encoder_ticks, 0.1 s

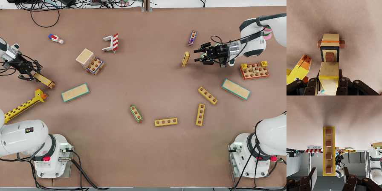R joints -14 32 14 -123 78 110 27, 508 -275 112, -2 97 -26, -100 -2 0, 56. L joints 14 17 12 -129 -21 119 -19, 394 655 62, -25 -43 -87, 87 -49 -1, 32. Camera -89 23 1038, 35 1 -94, 0 -100 -1
1892,2415,2212,645,2937,3295,2353,56,2208,2246,2183,579,1805,3399,1828,32

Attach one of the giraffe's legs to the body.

1895,2424,2213,655,2937,3298,2353,55,2208,2246,2183,579,1805,3399,1828,0
